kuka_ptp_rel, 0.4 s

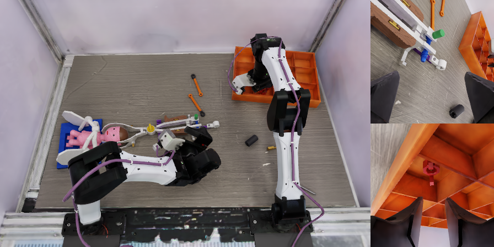R joints 4 146 140 -80 9 -112, 525 -328 68, 9 -13 -99, 90 44 2, 32. L joints -70 106 56 -2 -66 -103, 274 -31 92, 94 8 -33, 32 -57 76, 88. Camera -162 -9 962, 49 1 -87, -1 -100 -2

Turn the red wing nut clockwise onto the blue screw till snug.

R: PTP_REL {A1 -0.03, A2 -0.26, A3 -0.57, A4 0.34, A5 -0.13, A6 -0.04}
R: GRIP(32.6)
L: GRIP(89.4)
